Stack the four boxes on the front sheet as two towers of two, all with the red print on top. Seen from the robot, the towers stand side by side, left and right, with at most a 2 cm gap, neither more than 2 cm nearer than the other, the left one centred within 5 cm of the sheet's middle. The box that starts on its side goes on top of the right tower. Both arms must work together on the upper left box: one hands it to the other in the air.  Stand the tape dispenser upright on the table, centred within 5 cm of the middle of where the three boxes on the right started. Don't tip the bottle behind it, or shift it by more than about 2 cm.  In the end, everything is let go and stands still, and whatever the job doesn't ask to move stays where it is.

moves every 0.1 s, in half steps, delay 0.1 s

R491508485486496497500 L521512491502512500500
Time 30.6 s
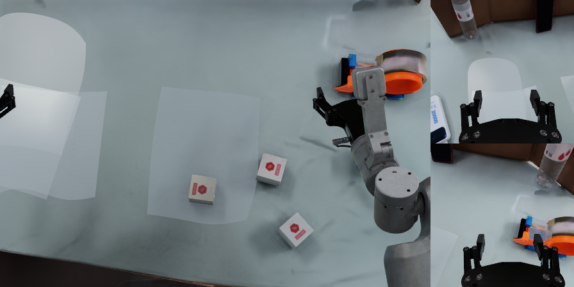C576 R551769340485555582598497520070e573733208 L412740332517557580598501479070e422734210

R480516469470490494500 L543526482502524500500
R474512469466488494500 L553540475500530498500
R474510469466488492500 L558542473502532498500
R474510469468488492500 L556544473500532498500
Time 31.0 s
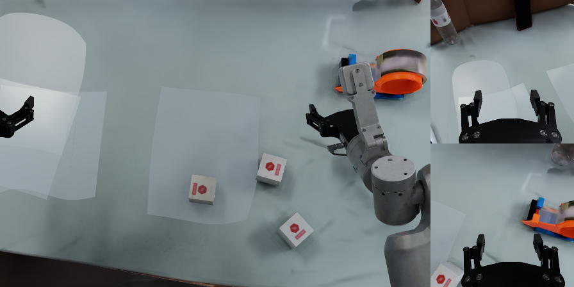C576 R547773333483572567597498526070e576733212 L421744329531554578592501462070e420734207

R474510471468486492500 L558544471500532498500
R474512469470480490500 L556542473502532498500
R484516467473476485500e645420606 L558544471500532498500
R488522459475468483500e623416599 L558542473500532498500
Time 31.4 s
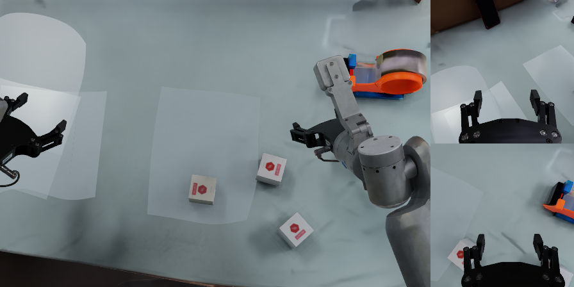C576 R540775326479584549593502536070e586729224 L433752324550552569581501441070e418732203

R492526454477460481500e597418587 L558540473502532498500
R504518470489462485500 L558540473500532498500e462484504
R487512475494462494500 L557540475500534498500e455482510
R491512479500462496500 L553542475500534500500
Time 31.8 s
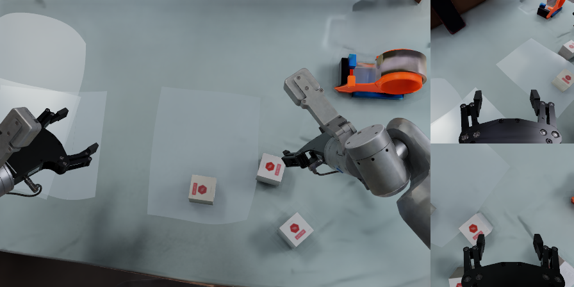C576 R536780317475592531580501560070e604715238 L446760319566550556565500424070e414731203

R489510479502462498500e540434544 L557538475500532498500
R493510480502462498500e534438540 L557536477502532496500
R495508484504462500500 L557536477502534496500e466486536
R495508488504464502500 L555536477500532496500e462482542
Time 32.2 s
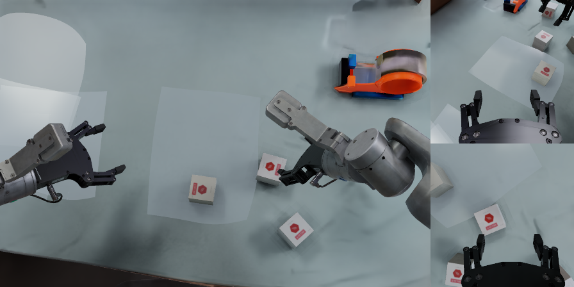C576 R532782312467591524560501580070e611704246 L458767313579548539544500410070e410730209

R495508486504466502500 L549540475500532500500
R497506488504472502500 L555536477500532498500
R497508488502474502500 L557534479502532496500
R497508490502478502500 L553530483502530496500e491490556
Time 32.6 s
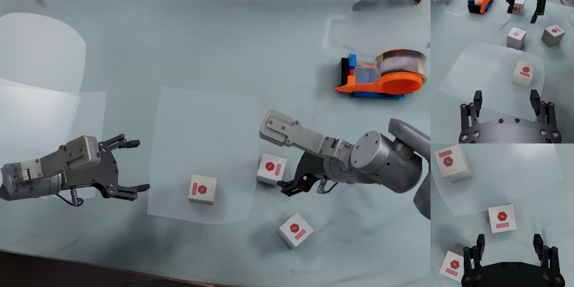C576 R530784309459590517540500592070e613698249 L469775307587546519522500402070e407728217

R496506492502480502500 L547526484500526498500e487486555
R500504496500490502500 L533526486500522502500
L533520488500520498500
L533518490500518498500e504492542
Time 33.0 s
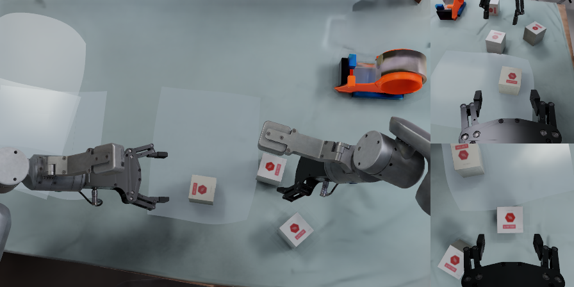C576 R529785307456589513529500596070e613697250 L478781303590544504504500400070e407727227

L528516494500514498500e496486542
L510510497500510500500
L508508496500508500500
L514508495500508500500
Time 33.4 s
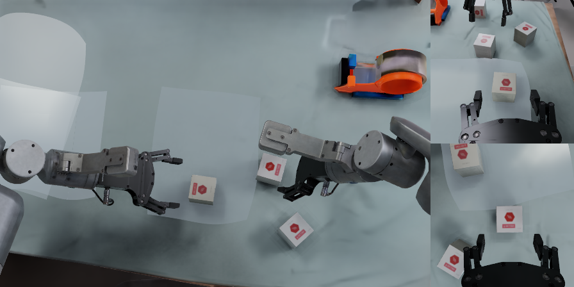C576 R529785307456589513530500596070e613697250 L483784302590543495495500400070e408725233

L514506495500506500500e491486526
L512504499500506498500e485482527
L502510496500508502500
L506508498
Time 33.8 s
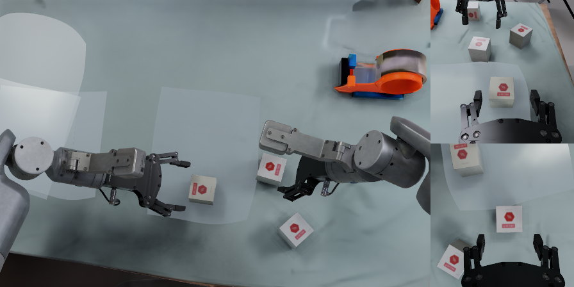C576 R529785307456589513530500596070e613697250 L485785301590542491490500401070e407724238

L512506497500506500500
L512506495500506498500e497488524
L508502498e489484523
L496506500
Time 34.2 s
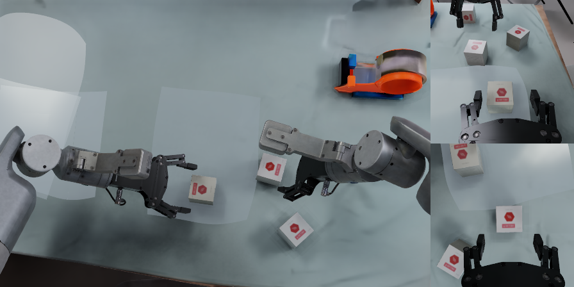C576 R529785307456589513530500596070e613697250 L488786300590541488487500401070e408723240

L496502502
hold
hold
R482508507500498500500 L505514510
R465516514500496500500 L515528519
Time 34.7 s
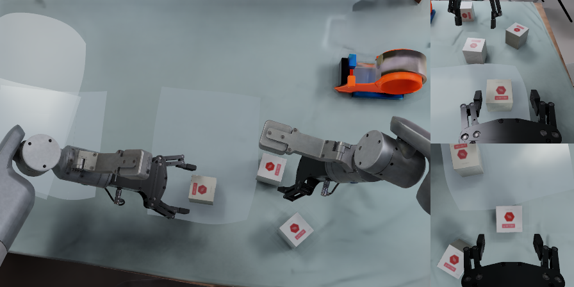C576 R529785308456589513530500596070e612698251 L487787301590542488487500401070e408722243

R465528510 L525532511
R480536505 L524528501
R488536501 L518524497e511496517
R490524497 L512516499e501492514
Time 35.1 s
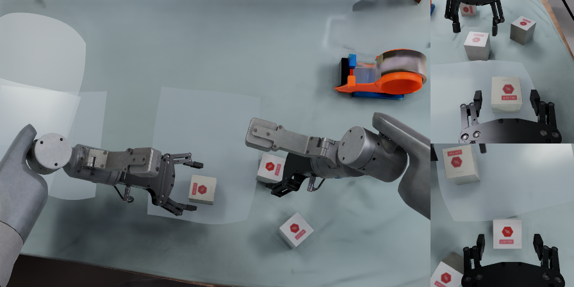C576 R524790310456589513528500596070e608701253 L491793302590542488487500401070e413723246

R492520498 L508514498
R494520500 L510510501
R494518498 L510510499
R494514498 L508510498
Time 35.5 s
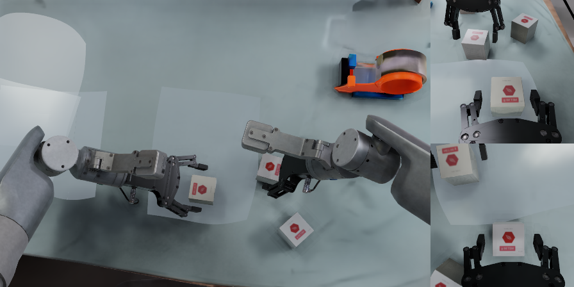C576 R523794310456589513528500596070e606703254 L493796302590542488486500401070e414723248

R494514498 L508508498
R496514500 L508506498e499494510
R496514500 L508506498e497492510
R496510498500498500463 L502508498502500502464
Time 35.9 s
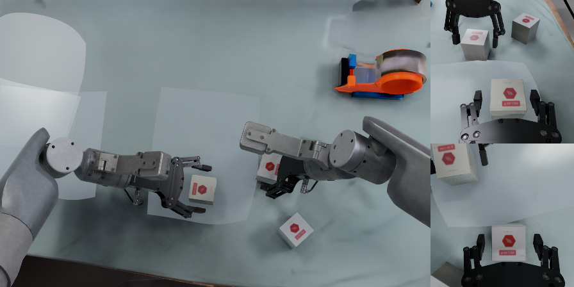C576 R523797310456589513528500596070e605704254 L494797301590542487486500401070e416722249

R496508496500498500463 L500506500500500502464
R496504498500500498474 L500502498500502500474
R498502498500500498492 L502502498500500500492
R498502498500500500494 L502502498500500500495
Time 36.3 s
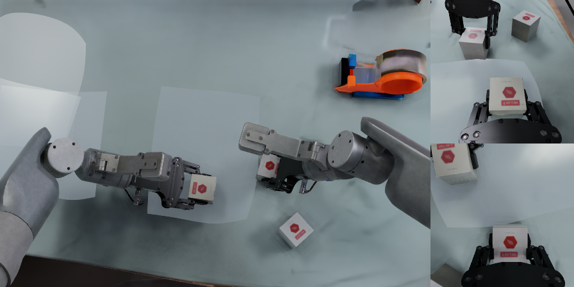C576 R522798310456589513528500596039e605705255 L494798302590542488487500401038e416722250

R498502498500500500495
R498502498500500500495
R498502498500500500504 L500502498500500500506
hold
R498480498 L500482500
R496458498 L500462500
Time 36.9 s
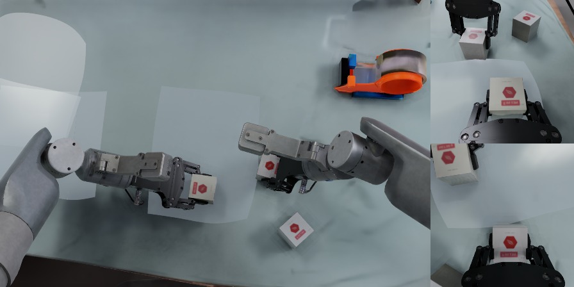C576 R522797309456589512528501596039e605704255 L495797301590542488486500401038e414722249

R486450507502492500500 L491458512500496500500
R473456513502484500500 L485464523500490500500
R463474514502480500500 L482480529502488500500
R461488514502478500500 L480492529502488498500
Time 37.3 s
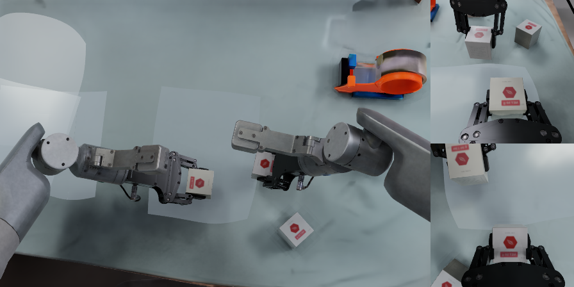C576 R518789310456589508518500598039e604702258 L492791304590543492491500400038e410720248

R465496512500480500500 L483498527500488498500
R469496510500484500500 L483500527500490500500
R481496509502492502500 L489498517500494500500
R484496507502492502500 L491498518500494498500
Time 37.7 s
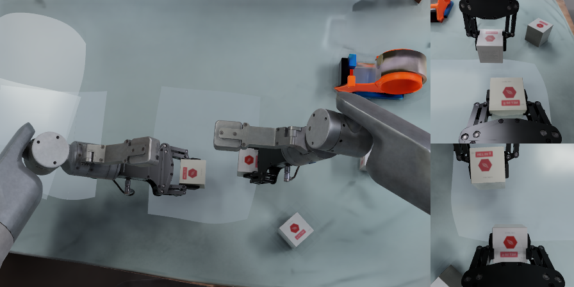C576 R512789311455589503508501600039e600702263 L490791308590543497496500400038e409720247

R484500505500490500500 L491496520502492498500
R484498507500492500500 L493496516502494500500e492492506
R488496507502494500500 L493496512500496500500e492490508
R488496505502494500500 L491498514500496500500
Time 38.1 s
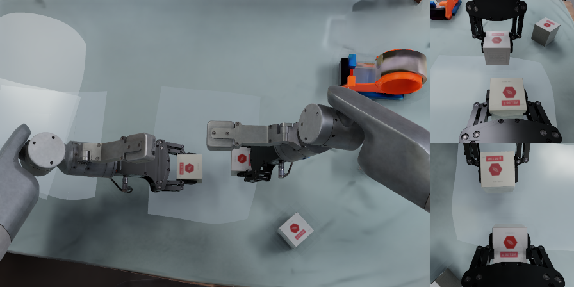C576 R509789312454589500501500600039e597702266 L488791310591542500500499400038e408719247

R488498503500494500500 L493496516
R488498505500494500500 L493496516502494500500
R488498507502492500500 L493496518502494498500
R490496505 L493496512
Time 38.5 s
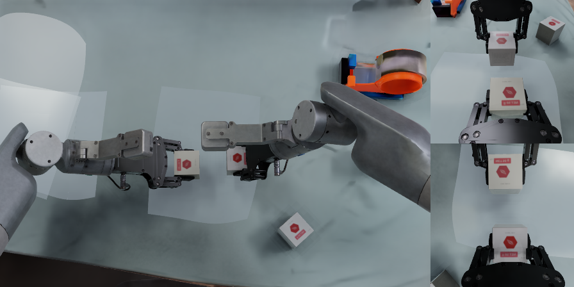C576 R507790312455589498497500600039e595702267 L487792312590543503503500400038e408719248

R496496504 L498496506
L502494504
L502494504
L502494504
L502494504
L502496504
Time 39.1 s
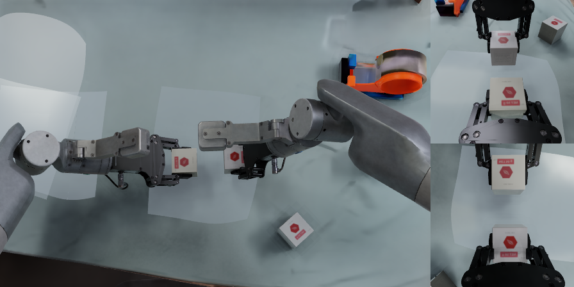C576 R506789313454589498496500600039e594701268 L486792313591542504504500400039e408719248

hold
hold
R482514499 L512512503
R462528496 L524526501
R464538492 L522532499
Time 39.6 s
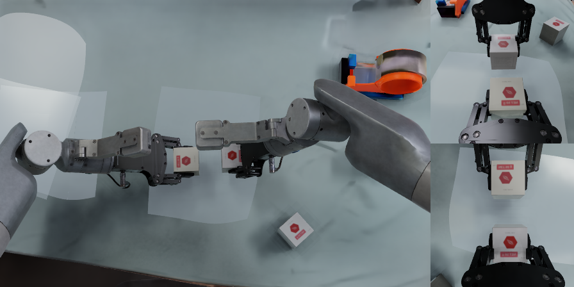C576 R504791313454589499496499600039e593702269 L488793313591542504504500400039e410720249

R478538493 L512530499
R492528498 L502522500
R496518498 L500514500
R500508500498500500522 L500506500500500502522
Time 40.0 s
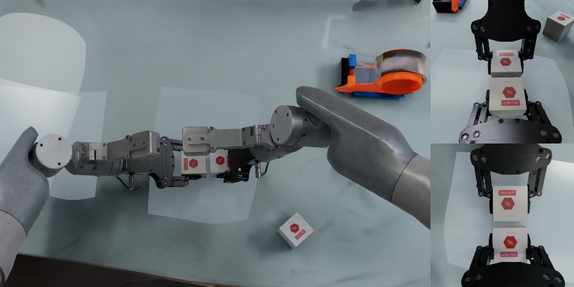C576 R500796313454589498496500600039e588706269 L490797313591541504505500400039e415721250

R500504498498500500522 L500504498500500502522
R500502498500500500515 L498502498500500502516
L496504498
L496506496
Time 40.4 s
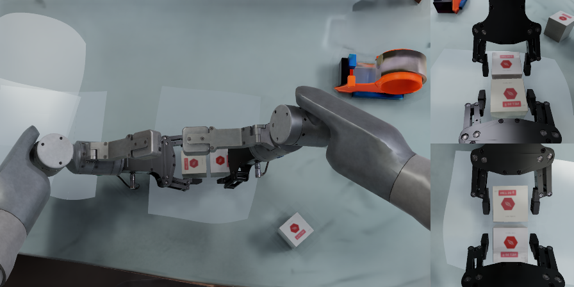C576 R500797313455589498496500600059e587706269 L490797314591542505505501400059e415721251

L498504496
hold
R506478498 L488484499
R510454501 L478466499
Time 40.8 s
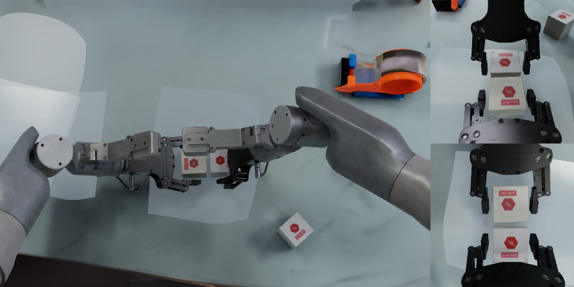C576 R500797312455589498495500600059e588705269 L490797313590542504505500400059e414721250

R516438503500504500510 L472458500
R518432501502506500510 L476458501500496500500
R531452482502518496507 L484460501500488502510
R542472466500530492500 L490464499500482502510
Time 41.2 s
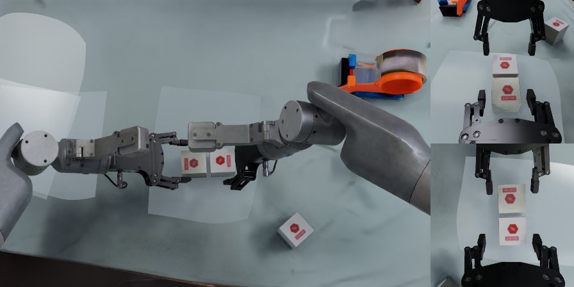C576 R504786311455590500500500600068e594702267 L485790314590543507507500400061e405718246

R547488450496534492500 L496468496500480502507
R545490448498536492500 L498470496500480502500
R545494448496536492500 L500474494500482502500
R545498444494536492500 L498478496498484502500
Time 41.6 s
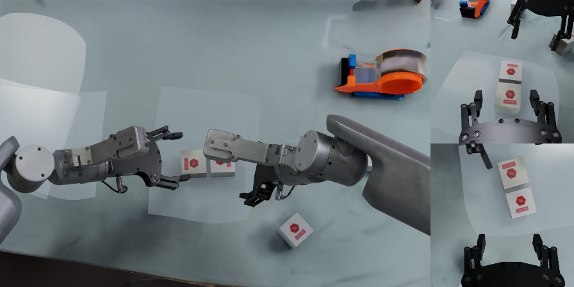C576 R513782303463592510526499597068e603704257 L485783314587545520522501402068e397716239

R545500448496536494500 L500478496498486502500
R541502446494534494500 L500480500500488502500
R539506450494530494500 L500482498500490502500
R532508456494528496500 L500486498500490500500
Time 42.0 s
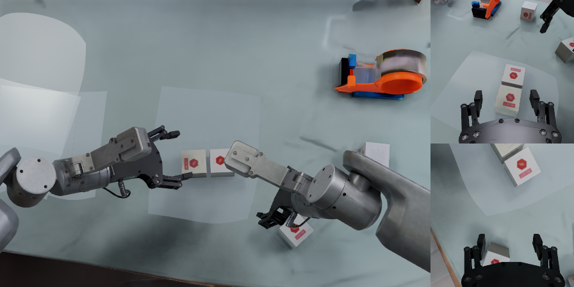C576 R522782294472595517549499587068e607709243 L485780314584547528532500405068e393714234

R532508464494524496500 L500490498
R530506472496520494500
R523506473496518496500
R521506477498516498500
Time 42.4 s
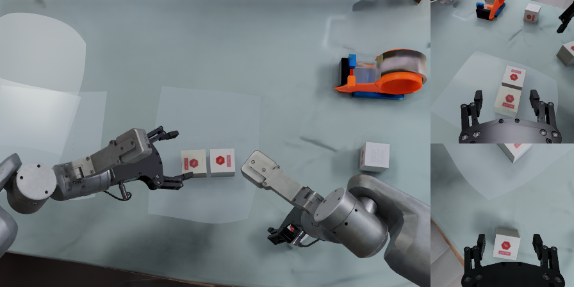C576 R529784286479596518565500576068e610710236 L485778313583547531535500406068e392714232

R513504485498510498500
R509504486498508498500e512484507
R511502491498510500500e515480511
R514500495500506498500
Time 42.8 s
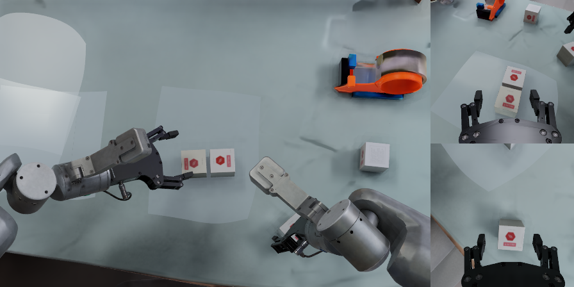C576 R531785283481596518570501572068e611710233 L485778314583547531535500406069e392714232

R510500495500506498500
R507502490498506498500
R506502492498506500500e511478517
R504502492498506500500e515472523
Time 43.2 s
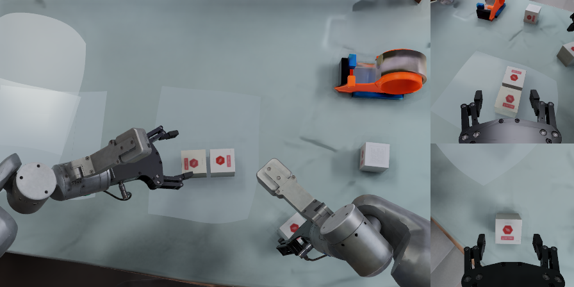C576 R533785281483597518573501568068e612708233 L485778314583547531535500406069e392714232

R516500499502506496500
R506498498
hold
Re503492510
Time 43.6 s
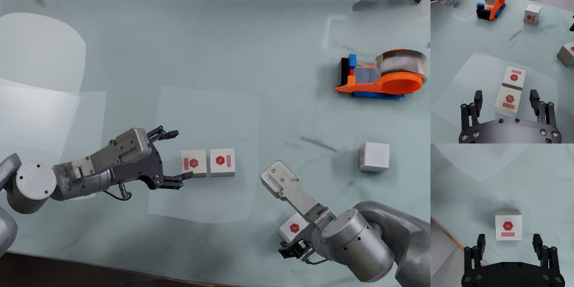C576 R534785281484597519575500566068e614705235 L485778314583547531535500406069e392714232

Re503492510
R502498504
hold
hold
